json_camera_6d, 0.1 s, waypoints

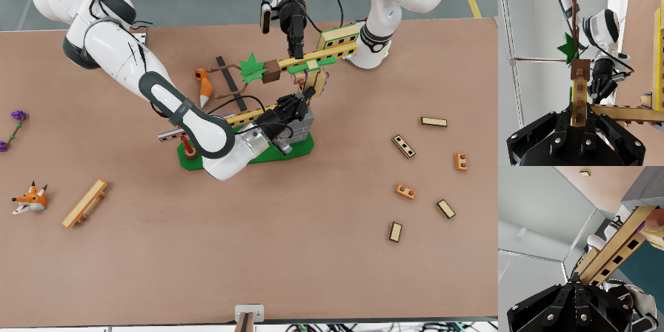R 169 -204 815, 77 -63 -4, -37 -50 78, 0. L 132 -287 796, 5 94 -33, 1 33 94, 31. Camera 1046, -2 -34 -94
{"right": {"position": [0.169, -0.204, 0.815], "rotation": [0.513, 0.590, 0.624, -0.372, -0.503, 0.780], "gripper": 0.000}, "left": {"position": [0.132, -0.287, 0.796], "rotation": [-0.999, 0.048, -0.008, 0.008, 0.331, 0.944], "gripper": 0.031}}

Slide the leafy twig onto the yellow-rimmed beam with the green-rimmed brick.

{"right": {"position": [0.169, -0.204, 0.815], "rotation": [0.514, 0.592, 0.622, -0.366, -0.504, 0.782], "gripper": 0.000}, "left": {"position": [0.132, -0.282, 0.796], "rotation": [-0.999, 0.049, -0.018, -0.001, 0.327, 0.945], "gripper": 0.000}}
